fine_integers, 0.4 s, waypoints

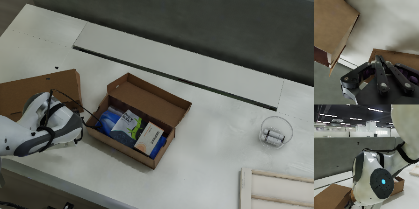R 512 373 43, 70 -5 -71, -28 90 -34, 0. Camera -11 -160 1253, 47 17 -86, 34 -94 0
51239,37305,4291,-5095,23203,-2747,0

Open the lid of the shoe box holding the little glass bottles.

51334,37202,6222,-5140,23197,-2803,30
